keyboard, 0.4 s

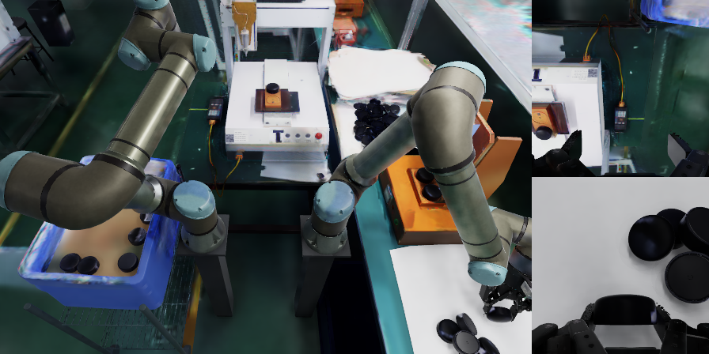R 675 950 292, -10 91 -40, -97 0 23, 62. L -269 563 941, -1 88 47, -100 -2 1, 88. Camera 998, 0 76 64, 100 -1 0

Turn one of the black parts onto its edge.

R> f12 w1 i1 l1 x41
